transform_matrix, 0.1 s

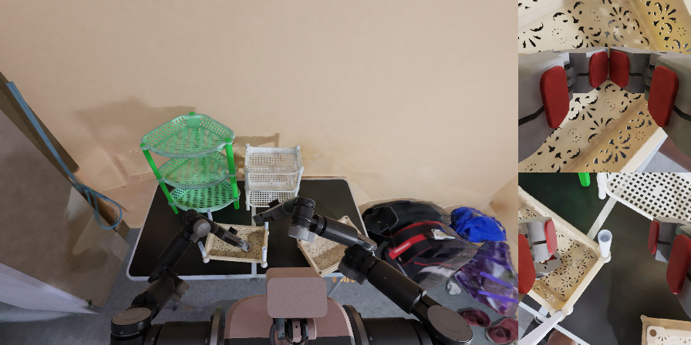R 539 24 213, 45 26 -85, 49 -87 -1, 106. L 464 127 15, 9 -50 -86, -67 -67 33, 8. Camera -77 74 1200, 67 -1 -75, -2 -100 0
right matrix: 0.749 0.487 0.449 0.539 0.412 -0.874 0.259 0.024 0.519 -0.009 -0.855 0.213; gripper: 0.106
left matrix: 0.738 -0.669 0.086 0.464 -0.547 -0.668 -0.505 0.127 0.395 0.326 -0.859 0.015; gripper: 0.008

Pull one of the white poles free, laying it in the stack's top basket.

right matrix: 0.751 0.483 0.451 0.540 0.408 -0.876 0.258 0.023 0.519 -0.010 -0.854 0.214
left matrix: 0.749 -0.657 0.086 0.462 -0.539 -0.681 -0.496 0.129 0.384 0.325 -0.864 0.014
